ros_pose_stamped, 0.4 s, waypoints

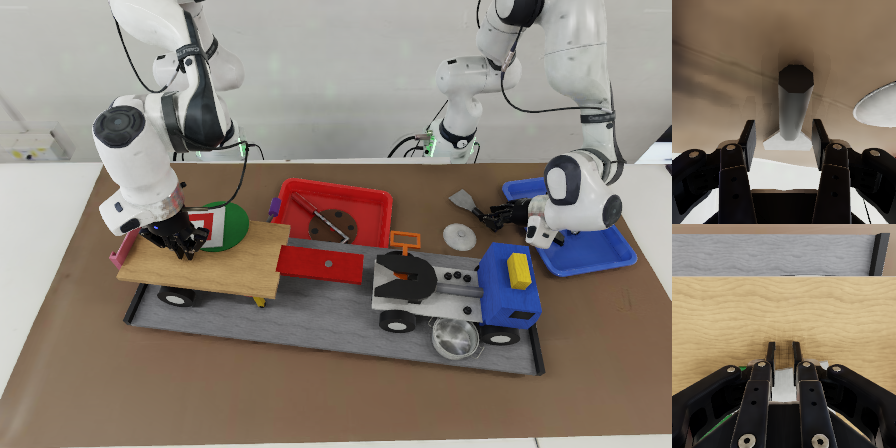R 592 -356 201, 0 -1 -100, -15 -99 1, 17. L 369 416 29, -56 -37 -75, 56 -83 -1, 48. Camera 1029 -78 907, -58 5 -81, 4 100 3
right_pose: {position: {x: 0.5922, y: -0.3557, z: 0.2013}, orientation: {x: 0.997, y: -0.075, z: 0.001, w: 0.005}}
right_gripper: {position: 0.0167}
left_pose: {position: {x: 0.3691, y: 0.4157, z: 0.0287}, orientation: {x: 0.893, y: 0.277, z: -0.342, w: 0.099}}
left_gripper: {position: 0.0477}

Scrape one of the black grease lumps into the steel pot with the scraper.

right_pose: {position: {x: 0.5969, y: -0.3753, z: 0.2086}, orientation: {x: 0.998, y: -0.070, z: 0.001, w: 0.005}}
right_gripper: {position: 0.0082}
left_pose: {position: {x: 0.3731, y: 0.4123, z: 0.0198}, orientation: {x: 0.894, y: 0.270, z: -0.343, w: 0.101}}
left_gripper: {position: 0.0478}
